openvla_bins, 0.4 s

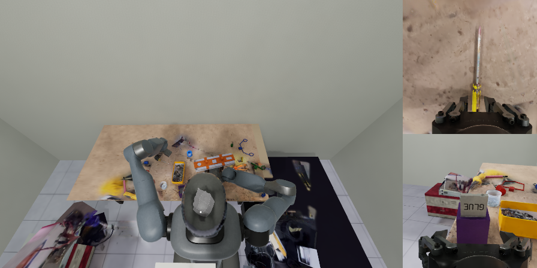R -68 397 1206, -88 41 26, -18 -77 61, 93. L -375 215 1427, -30 47 83, -42 72 -55, 30. Camera 1254, -3 -62 -78

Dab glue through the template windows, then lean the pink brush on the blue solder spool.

128 128 128 128 128 128 233 133 119 111 128 128 128 75
